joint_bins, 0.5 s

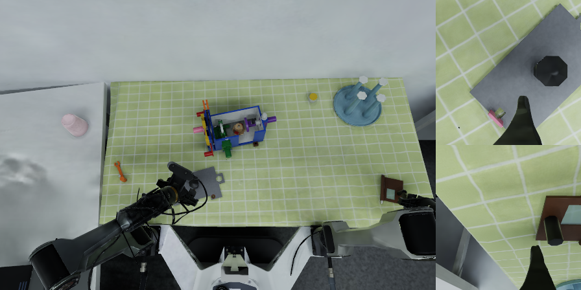R joints -85 97 -47 43 44 75, 122 -585 70, 49 -12 -86, 24 97 -1, 37. L joints -49 60 -26 15 38 -31, 160 161 94, 33 -19 -92, -49 -87 0, 53. Camera -4 -1 999, 33 5 -94, 0 -100 -6

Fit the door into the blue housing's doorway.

138 144 130 144 114 116 96 128 128 128 128 128 128 138
